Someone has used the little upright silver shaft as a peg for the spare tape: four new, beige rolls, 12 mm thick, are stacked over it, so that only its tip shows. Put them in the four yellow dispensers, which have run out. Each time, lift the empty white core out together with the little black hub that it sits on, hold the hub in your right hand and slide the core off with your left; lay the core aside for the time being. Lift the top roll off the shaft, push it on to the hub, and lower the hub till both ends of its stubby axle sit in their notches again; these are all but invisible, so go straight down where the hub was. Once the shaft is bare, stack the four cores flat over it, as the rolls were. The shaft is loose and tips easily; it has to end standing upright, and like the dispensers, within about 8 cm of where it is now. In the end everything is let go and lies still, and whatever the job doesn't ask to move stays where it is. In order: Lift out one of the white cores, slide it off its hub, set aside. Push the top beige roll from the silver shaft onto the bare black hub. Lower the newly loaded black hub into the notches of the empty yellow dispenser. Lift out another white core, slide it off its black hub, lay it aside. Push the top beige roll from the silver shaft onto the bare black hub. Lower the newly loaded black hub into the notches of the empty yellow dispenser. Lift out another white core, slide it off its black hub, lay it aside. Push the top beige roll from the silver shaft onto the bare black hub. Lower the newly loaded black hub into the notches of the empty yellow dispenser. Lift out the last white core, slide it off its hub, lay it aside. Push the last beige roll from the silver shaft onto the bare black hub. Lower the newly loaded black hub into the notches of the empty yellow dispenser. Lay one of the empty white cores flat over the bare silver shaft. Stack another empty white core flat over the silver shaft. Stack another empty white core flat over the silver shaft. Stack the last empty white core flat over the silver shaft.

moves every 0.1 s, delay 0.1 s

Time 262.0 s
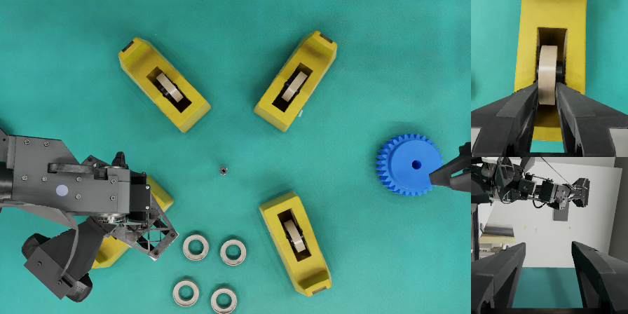C588 R560623249404486476515401498037 L461668232484596479424502564012

R498504502
R498504503 L499500500500500500540
R498504503 L500500500500500500540
R498504503 L498500499500500501540
R498505503 L498501499499499501527
R498504503 L497501499500500501512
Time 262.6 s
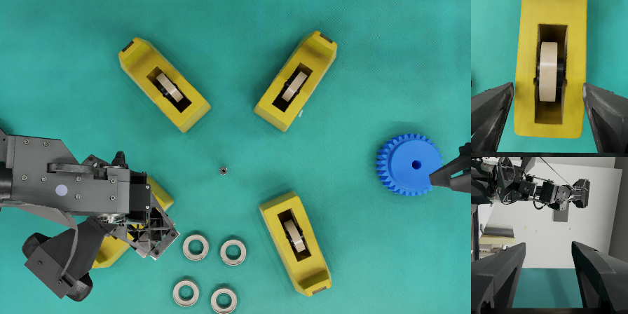C588 R560623249404486476515401498037 L462668233485597479424502565061

R498504503 L498501498
R498504503 L497501498
R498504503 L497501499
R498505503 L498500498
R497504503 L498489498
R498504502 L500478498499500500500
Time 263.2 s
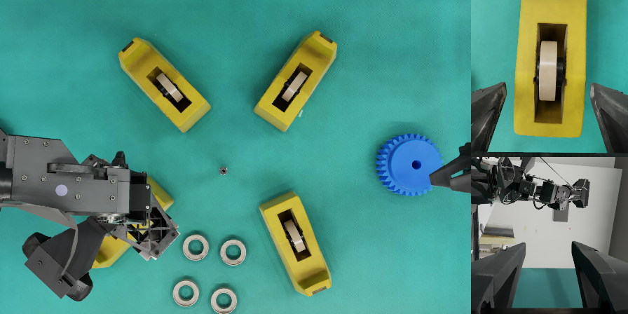C588 R560623249404486476515401498037 L462666233484597480424501565065

R498504504 L504469495499494500500
R498504503 L510462492499489499500
R498505502 L517476489499476500500
R498504503 L522490485499467501500
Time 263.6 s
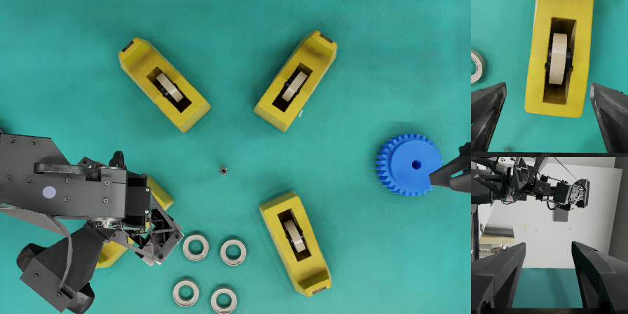C588 R560623249404486476515401498037 L465658231488597478415501553065

R497504503 L525499483499462501500
R498504503 L527503483498461501500
R498504503 L527503482498461501500
R498505503 L528502484498460500500
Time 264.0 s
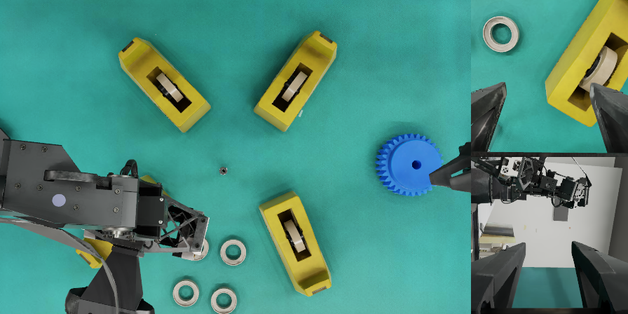C588 R560623249404486476515401498037 L475658226499597475400501505065

R498504502 L527503483498461500500
R498505503 L527503483499461500500
R498504503 L527502483499462499500
R497505503 L528502484499461499500
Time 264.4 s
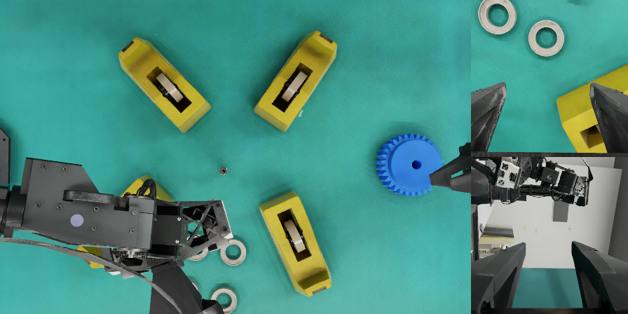C588 R560623249404486476515401498037 L486659222511597478411500455065

R498505503 L529500484498461499500
R498505503 L528501484498462499500
R498505502 L527503485499462499500
R498504503 L527504485499462499500
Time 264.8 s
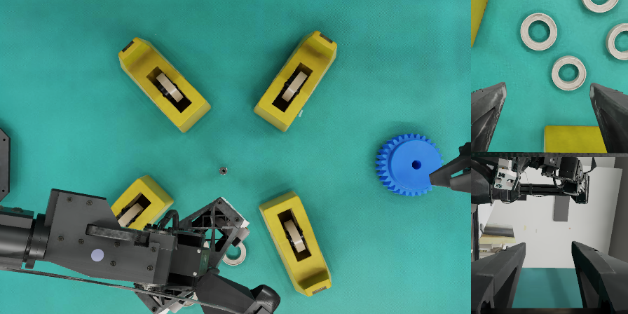C588 R560623249404486476515401498037 L496660218521597485445499417065

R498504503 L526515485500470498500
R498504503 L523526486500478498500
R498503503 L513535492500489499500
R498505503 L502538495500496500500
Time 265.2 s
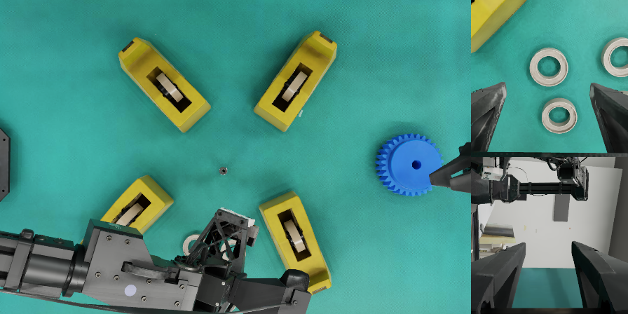C588 R560623249404486476515401498037 L504668214524597493473499404065

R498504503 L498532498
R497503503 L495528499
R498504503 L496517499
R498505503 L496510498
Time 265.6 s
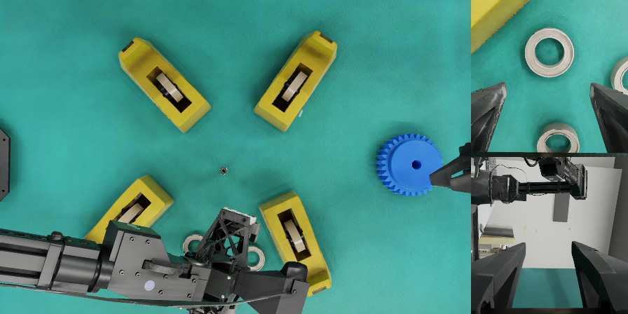C588 R560623249404486476515401498037 L504677214525597493474500403065

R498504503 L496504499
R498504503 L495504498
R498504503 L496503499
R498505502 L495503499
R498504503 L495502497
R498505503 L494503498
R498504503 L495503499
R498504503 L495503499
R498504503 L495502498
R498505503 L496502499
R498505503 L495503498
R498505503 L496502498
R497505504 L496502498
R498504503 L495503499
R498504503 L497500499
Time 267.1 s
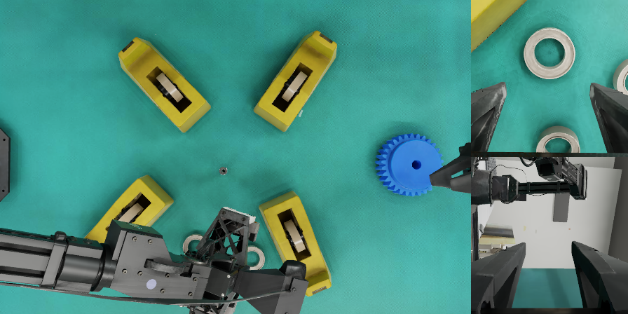C588 R560623249404486476515401498037 L504678214525597493474500403065

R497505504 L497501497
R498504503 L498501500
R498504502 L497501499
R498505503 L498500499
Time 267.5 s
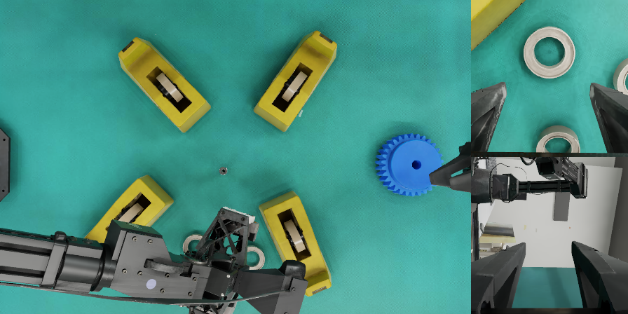C588 R560623249404486476515401498037 L504678215524597493474500403065

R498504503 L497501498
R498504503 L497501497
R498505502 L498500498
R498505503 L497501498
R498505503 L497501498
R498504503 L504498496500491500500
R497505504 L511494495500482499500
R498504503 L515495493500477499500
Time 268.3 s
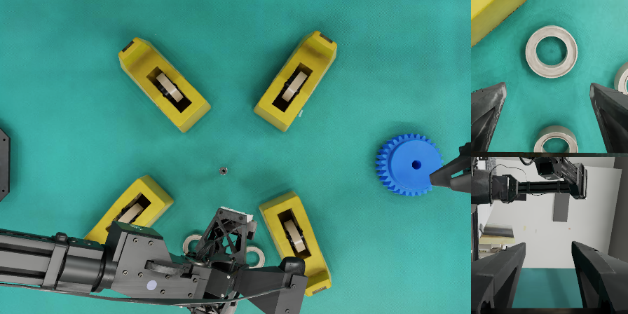C588 R560623249404486476515401498037 L505678215524597496486499401065

R498505503 L515495492500477499500
R498504504 L514499494501477499500
R498504503 L514499493501476499500
R498504503 L509499495500485499500
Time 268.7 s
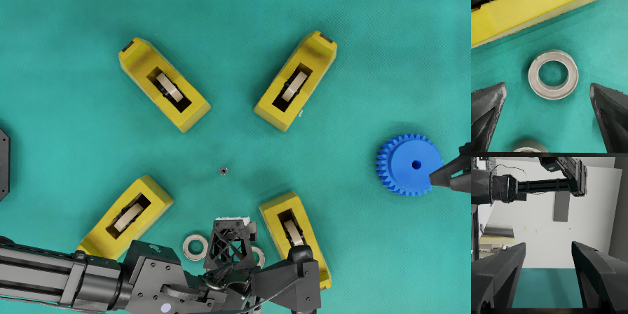C588 R560623249404486476515401498037 L510679214524597505518500402065

R498505502 L506496497500495499500
R498504503 L503496498
R498505503 L502496498
R498504503 L502496497
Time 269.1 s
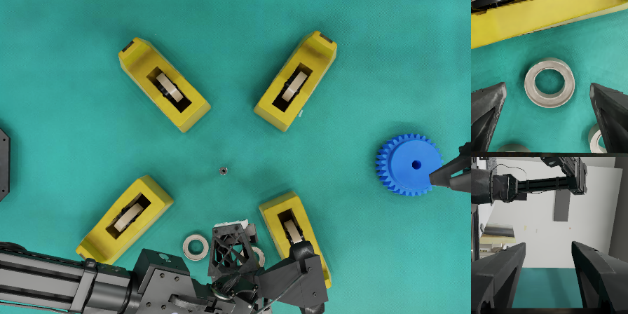C588 R560623249404486476515401498037 L511679214524597506522500403065

R498504503 L503496499
R498504502 L502496498
R498504503 L503495498
R498504502 L502495497
R498504503 L503494498
R498504503 L502495499
R498504503 L503496498
R498504503 L502496498
R498504502 L502496498
R498504503 L503495498
R498505503 L503495498
R498505503 L501497499
R498505503 L502497498
R498505503 L502497498
R498505503 L501496498
R498504503 L502497498
R498504503 L502497498
R498504503 L502497498
R498505503 L502497497
R498504503 L502495498
R498505502 L500505499500500499494
R498504503 L496515500501500500494
R498504503 L496516499501500501488
R498504503 L495512499501500501488
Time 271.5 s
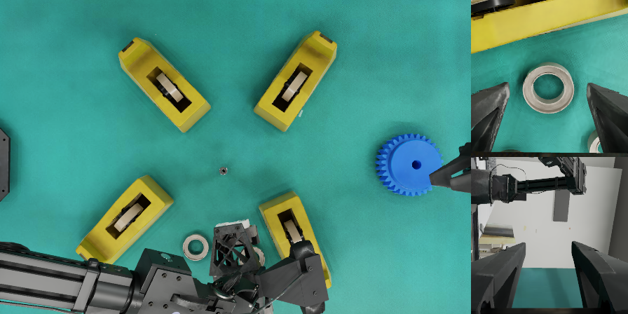C588 R560623249404486476515401498037 L511682214524597506523501403056

R498504503 L496506500500500501488
R498504503 L496504500500500501488
R498504503 L496503500500500501488
R498504503 L497502499500501500488
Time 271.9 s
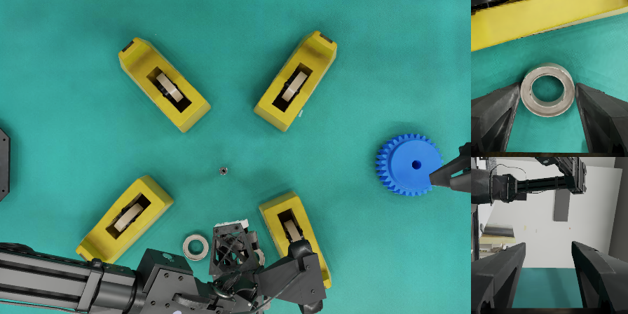C588 R560623249404486476515401498037 L511683213524597506523500403039

R498505503 L500487499500500499488
R498504503 L503471497499501498494
R498504503 L502452504499500497494
R497505504 L505435509499500495494
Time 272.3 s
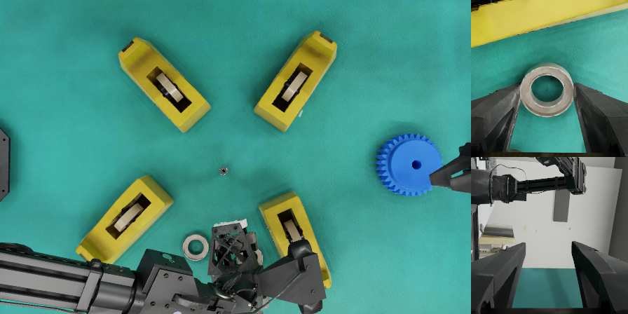C588 R560623249404486476515401498037 L510679213523597506523501403039

R498504503 L495447524499510497504
R498505503 L489463537500520499500
R498505503 L485481549500525500500
R498504503 L485489549499527499500
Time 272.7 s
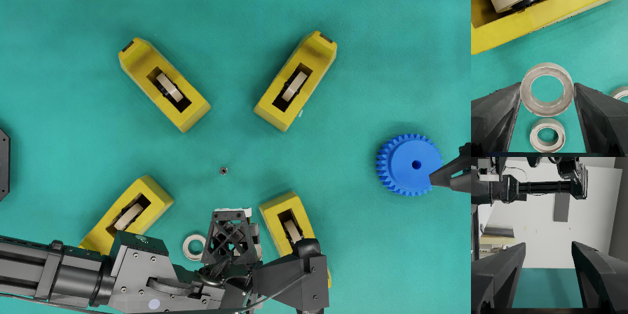C588 R560623249404486476515401498037 L507666223524597501500501400039

R498504502 L484493549498528499500
R498504503 L484494547498528499500
R498504503 L484495542498525499500
R497505503 L486496538498523499500
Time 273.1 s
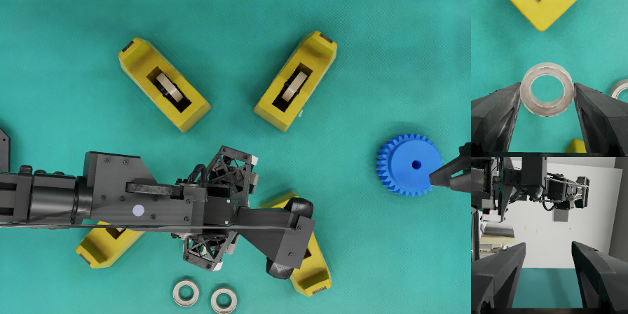C588 R560623249404486476515401498037 L502666239522597491463500407039

R498504503 L488500528498514499500
R498504503 L490501522498505499500
R498504502 L494500511
R498504503 L497497503
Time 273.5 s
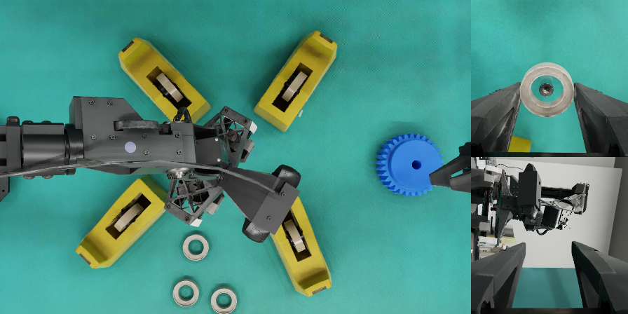C588 R560623249404486476515401498037 L499668247520597487452498412039

R498505503 L498496500
R498504503 L498496499
R498505503 L498495499
R498504503 L498495499
R498504503 L498495499
R498505502 L498495499
R498503503 L498495500
R498506503 L498495499
R498505503 L498495500
R498505503 L498496500
R498504503 L498496499
R498504503 L499496499
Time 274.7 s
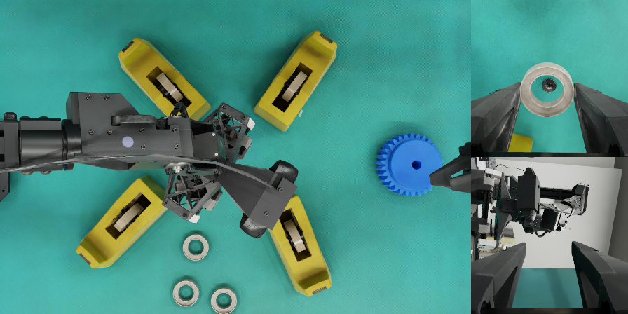C588 R560623249404486476515401498037 L499667247521597487452498412039

R498504503
R498504503
R498505503 L500498500
R498503503
R497504504
R498504503
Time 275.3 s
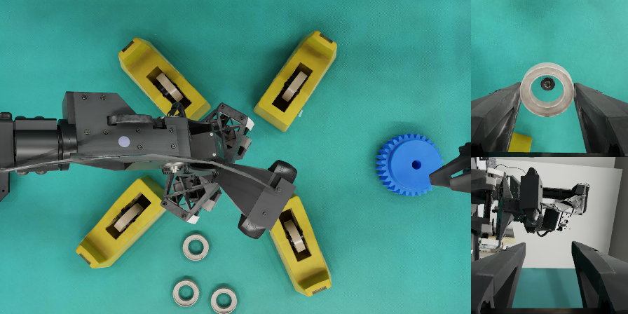C588 R560623249404486476515401498037 L498667247521597486452498412039

R498504503
R498504503
R498504503
R498504503
R498504502
R498505503 L499503501
R497504503 L499505501500500501500
R498503503 L499508501
R498503503 L498509500
R498504502 L498512499
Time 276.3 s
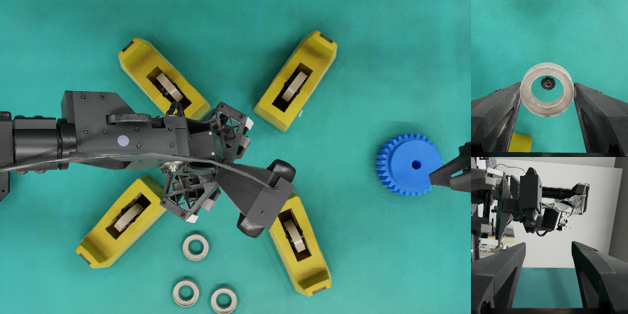C588 R560623249404486476515401498037 L498667248522597486452498412039

R498504503 L498514500
R498505503 L498513499
R498504503 L498515500
R498504503 L497518500500500503500
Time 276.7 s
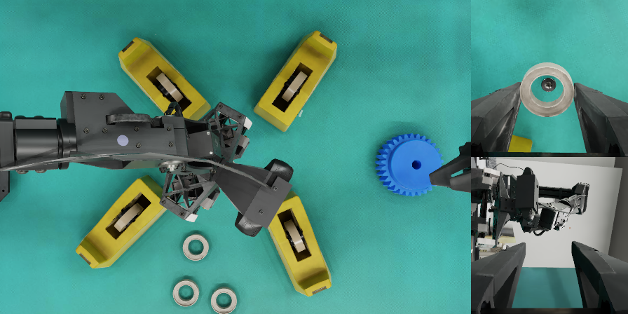C588 R560623249404486476515401498037 L498669248523596486452499412039

R498504503 L497517499500500503500
R498504503 L498515498
R498505503 L498516499
R498504503 L498516498
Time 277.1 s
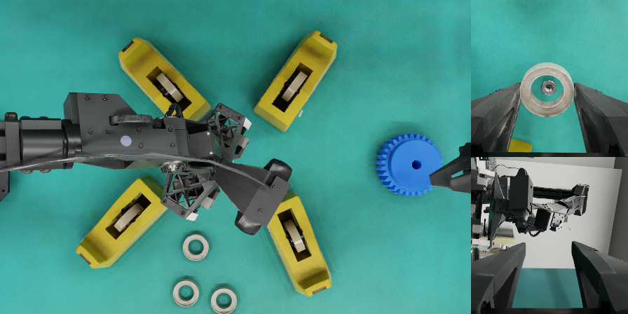C588 R560623249404486476515401498037 L498672248522597487452499412039

R498504503 L497516499
R498504503 L497517499
R498504503 L496517499500500503500
R497505504 L497516500
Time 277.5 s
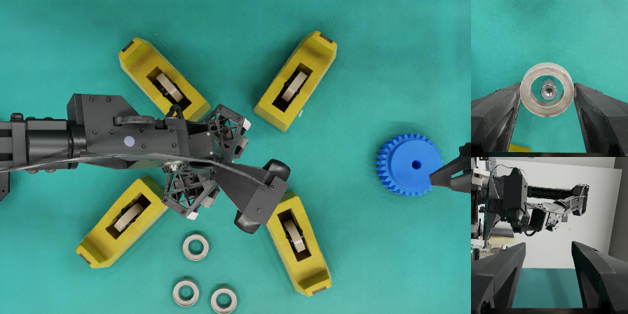C588 R560623249404486476515401498037 L498674248522597487452499412039

R498504503 L497516499
R498504503 L497516499
R498504503 L497517498
R498505504 L497517498
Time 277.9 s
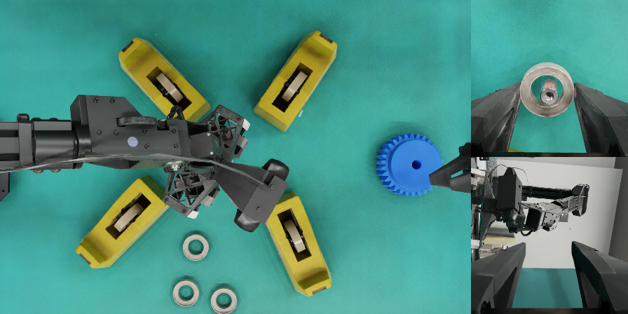C588 R560623249404486476515401498037 L498676248522597487452499412039

R498504503 L497516499
R498504503 L496516498
R498504503 L496516498
R498504503 L496516498
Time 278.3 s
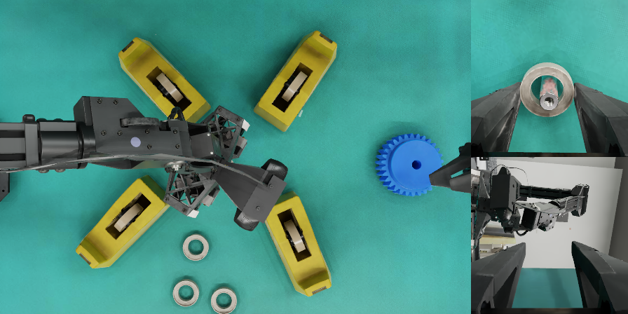C588 R560623249404486476515401498037 L498679248522597487452499412039

R498504503 L496516498
R498504503 L497515498
R498504503 L497516498
R498505502 L496515498
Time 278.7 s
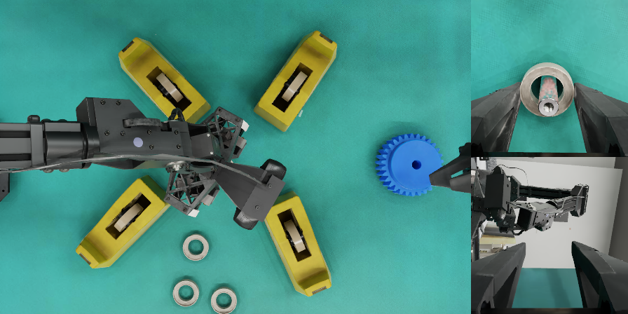C588 R560623249404486476515401498037 L498681248522597487452499412039

R498504503 L495514498
R498504503 L496514499
R498505503 L497513499
R498504502 L497513498
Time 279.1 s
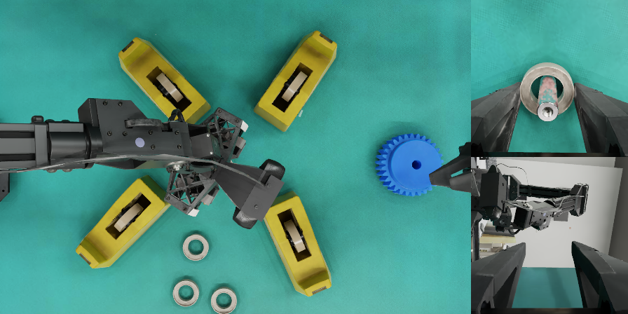C588 R560623249404486476515401498037 L498683248522597487452499412039

R498505502 L500500500500500500500
R498504503 L500500500
R498504503
R498504503 L498502500
R498503503 L499502500
R498505502 L499502501
R498505502 L499502500500500501527
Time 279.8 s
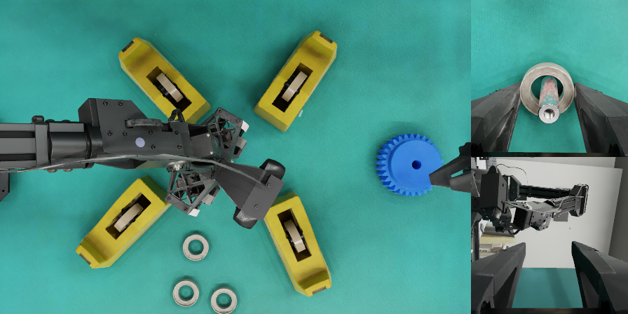C588 R560623249404486476515401498037 L498683248523596487453499412043

R498504503 L498503500500500501527
R498505503 L499501501500500500517
R498504503
R498505502 L499501499
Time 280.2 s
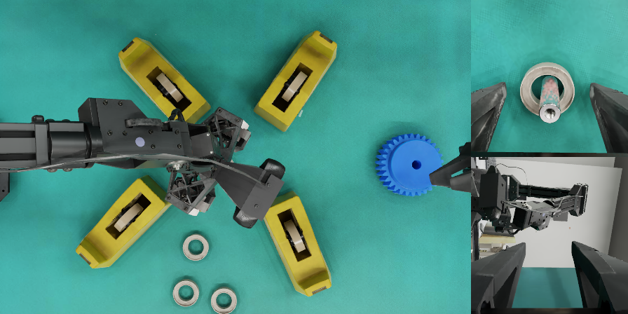C588 R560623249404486476515401498037 L498683248523596487452500412065

R498504503
R498504503
R498505503 L501490500
R498504503 L504477500500500499500
R498504503 L505458500
R498504503 L507443501
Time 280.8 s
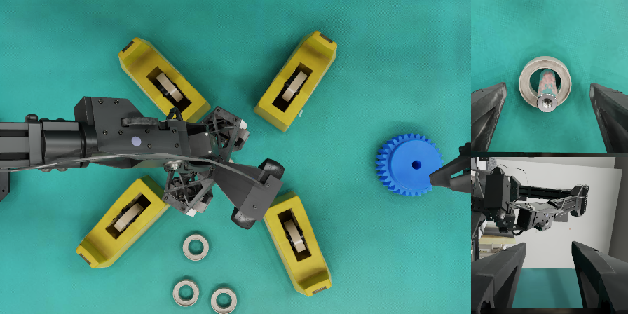C588 R560623249404486476515401498037 L497677248522597487452499412065

R498505503 L498454482500497499500
R498504503 L489471464500494501500
R497504503 L484490444500493501500
R498505504 L481503434501493502500
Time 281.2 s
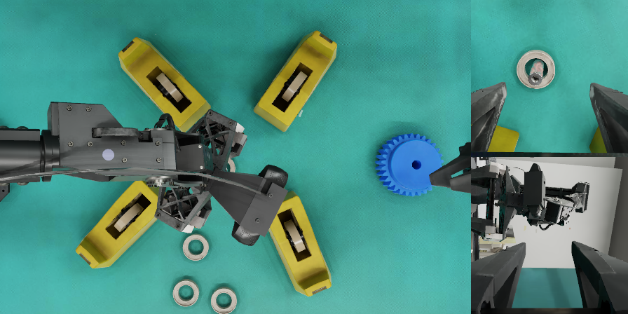C588 R560623249404486476515401498037 L495665240523597489460499408065

R498504503 L480515435501492502500
R498504502 L480522438502492502500
R498504503 L486529455501495502500
R498505503 L490536471
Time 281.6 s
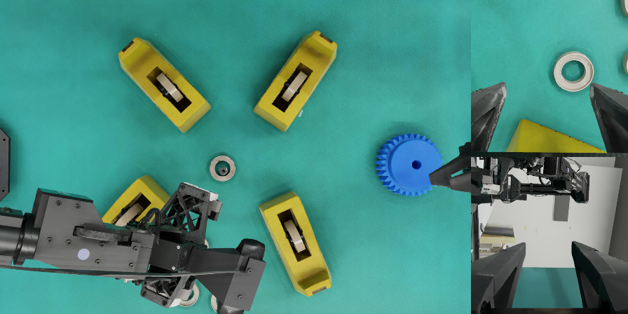C588 R560623249404486476515401498037 L489669218524597491470499405065

R498505502 L494536488
R498504502 L497532496
R498504503 L497522497
R498504503 L497515498
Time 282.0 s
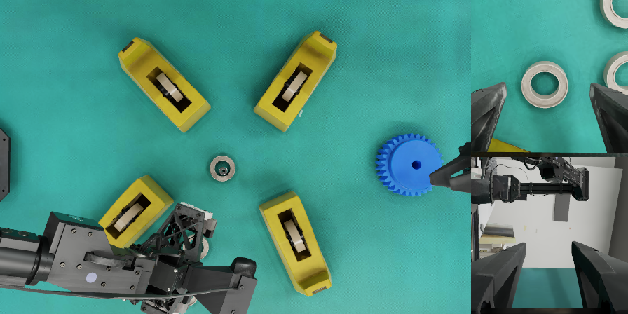C588 R560623249404486476515401498037 L489677216523597492471499404065

R498504503 L496511499
R498504503 L497508498
R498503503 L497508498
R498504503 L497508498
R498504503 L496509498
R498505503 L497508498
R498504503 L497508498
R498505503 L497508498
R498504503 L497509499
R498505503 L497508499
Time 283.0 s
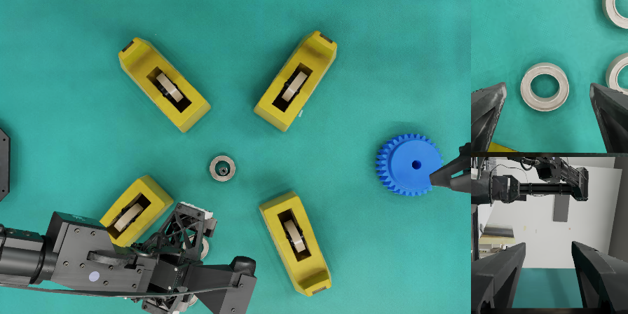C588 R560623249404486476515401498037 L488678216523597492471499404065

R498505503 L497506499
R498505503 L497506499
R497504503 L497506498
R498504503 L498506498
R498505503 L498504498
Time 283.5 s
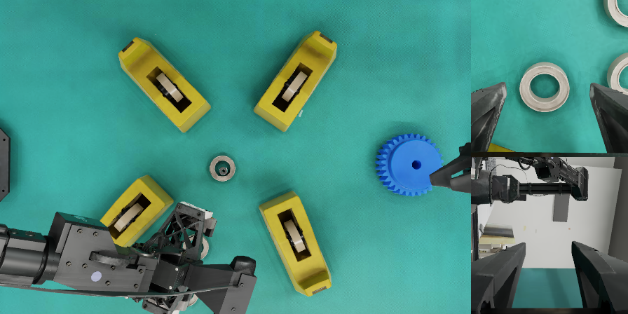C588 R560623249404486476515401498037 L488679216522597492471499404065

R498504503 L498504499
R498505502 L499503499
R498505503 L499503499
R498504503 L499502498
R498505503 L499501498
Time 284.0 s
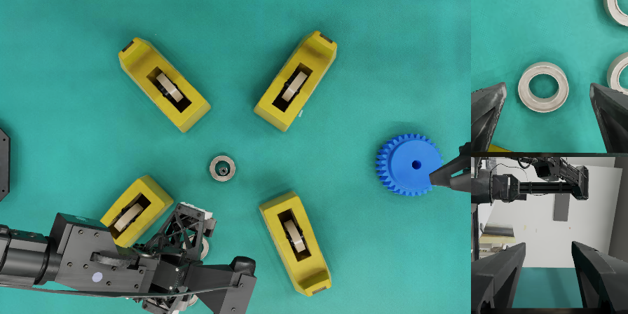C588 R560623249404486476515401498037 L488680216522597492471499404065

R498504503 L499502499
R498504503 L499502499
R498504502 L499502499
R498504503 L499508502500499499494
R498504503 L498514507500498499494
R498505503 L498513506500498499488
R498504503 L499509505500498500488
R498505503 L501504504500499500488
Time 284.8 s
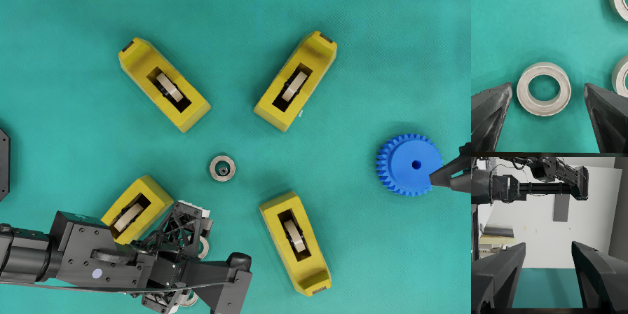C588 R560623249404486476515401498037 L487683216524597492472499404048

R498505503 L500504504501499500488
R498505503 L499503503501499501488
R498504503 L499503502500499501488
R498505503 L503488501500500499488
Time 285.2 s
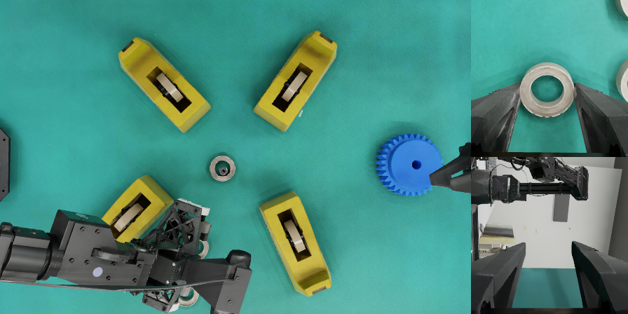C588 R560623249404486476515401498037 L488683217524597493473500404039

R498504503 L507474500500500498494
R498504503 L508456503499500498494
R498505503 L512441506499500496494
R498504503 L517447526499493496504
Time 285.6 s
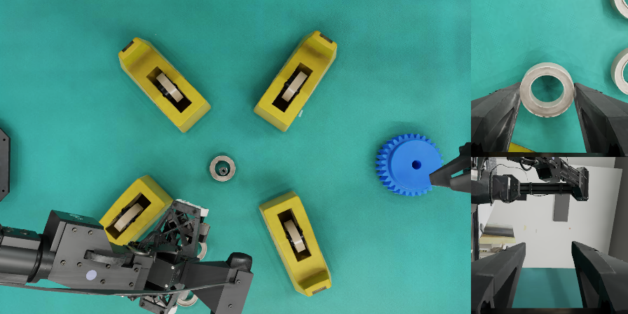C588 R560623249404486476515401498037 L488674218523597493472500404039

R498505502 L523457543499487497500
R498505503 L526477558500482498500
R498504504 L526490562500480499500
R498504503 L523495553500483499500
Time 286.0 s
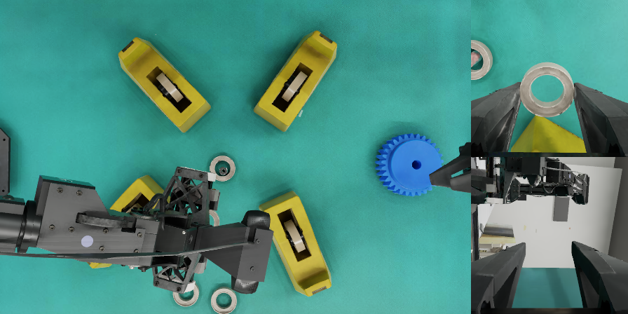C588 R560623249404486476515401498037 L496665237525597498493500400039

R498505503 L520499543500486499500
R498504503 L515502530500492499500
R498505503 L513503522500496499500
R498504503 L509501513
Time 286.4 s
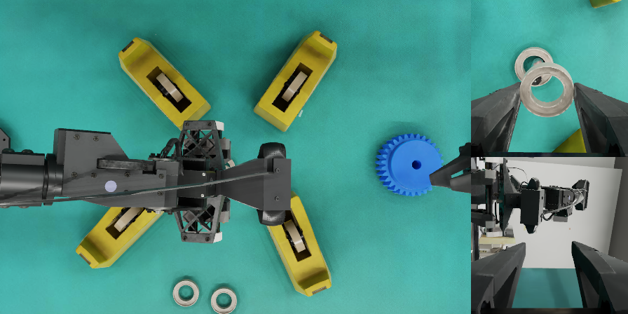C588 R560623249404486476515401498037 L499667247524597500503500400039

R498504503 L508499507
R498504503 L507496502
R498504503 L507496500
R498504503 L506496502
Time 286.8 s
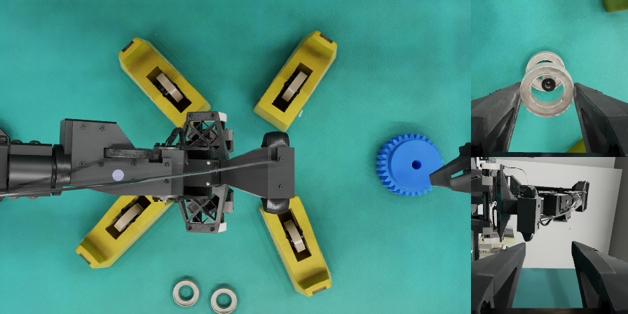C588 R560623249404486476515401498037 L499667248524597500503500400039

R498505503 L505497501
R498504504 L506497502
R498504503 L506496501
R498504503 L506495502
R497505503 L506497502
R498505504 L506496501
R498504503 L506496501
R498505503 L506497501
R498505503 L506496501
R498504503 L505496502
R498504503 L506495502
R498505503 L506496501
R498505503 L506497502
R498505503 L506496501
R497504504 L506497502
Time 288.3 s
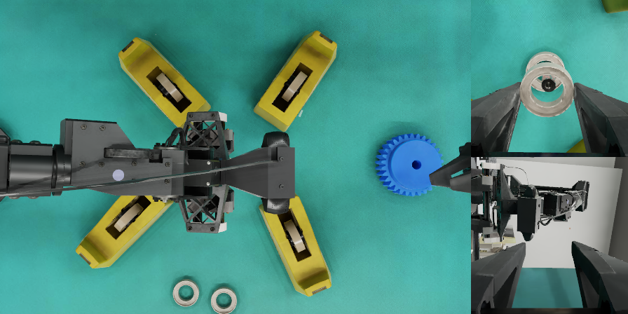C588 R560623249404486476515401498037 L500667248524597500503500400039

R498504503 L505496502
R498504503 L506496501
R498503503 L506496501
R497504503 L506496502
R498504503 L505497502
R498505503 L504498501
R498504503 L502501500
R498504502 L500503500500501500500
R498505503 L498505500
R497504503 L496507499
R498504503 L497508499
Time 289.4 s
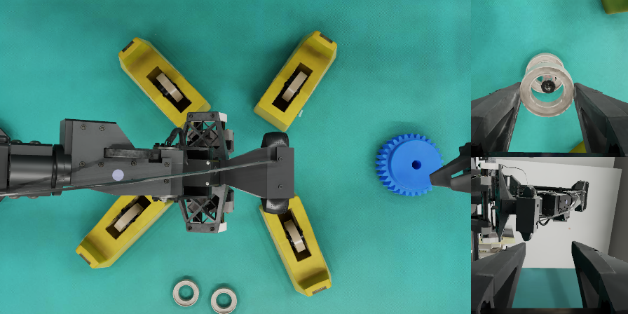C588 R560623249404486476515401498037 L499668248525597500503500400039

R498506504498501498500 L498510499
R498504503 L499508499
R498505503 L498509500
R498506503 L499510501
